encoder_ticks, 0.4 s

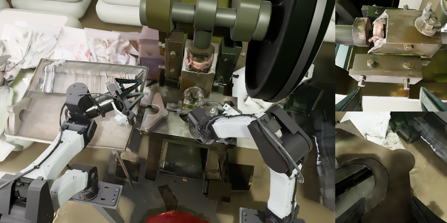R joints 47 113 60 -27 54 74, 338 -152 34, 66 -48 -58, -56 -82 5, 44. L joints 0 49 23 29 52 86, 271 178 271, 61 -79 3, -1 -5 -100, 57. Camera -204 -2 874, 56 10 -82, 18 -98 0
2578,3328,2728,1738,2663,2894,44,2045,2608,2305,2377,2638,3028,57

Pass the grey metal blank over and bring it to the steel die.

2571,3372,2745,1805,2658,2879,0,2045,2608,2305,2377,2638,3028,57
